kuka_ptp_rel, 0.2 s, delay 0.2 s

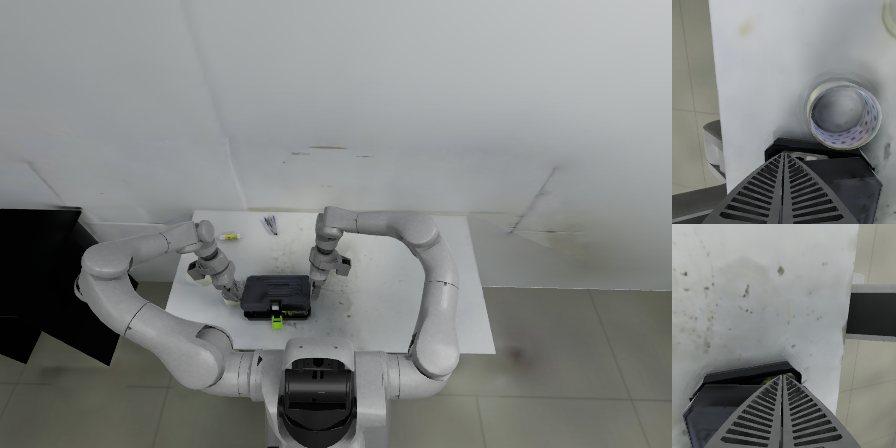R joints 27 -14 -115 -89 -109 53 -42, 366 49 98, -30 18 -94, -95 -2 30, 0. L joints -61 62 164 -108 139 -18 54, 358 321 101, -20 -20 -96, 98 3 -21, 0. Camera -181 -31 1353, 57 0 -82, 1 -100 1

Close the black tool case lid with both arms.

R: PTP_REL {A1 -0.92, A2 0.23, A3 -0.36, A4 0.75, A5 -0.38, A6 -0.60, A7 -0.11}
L: PTP_REL {A1 3.09, A2 0.71, A3 -2.91, A4 0.85, A5 1.32, A6 -0.57, A7 0.95}
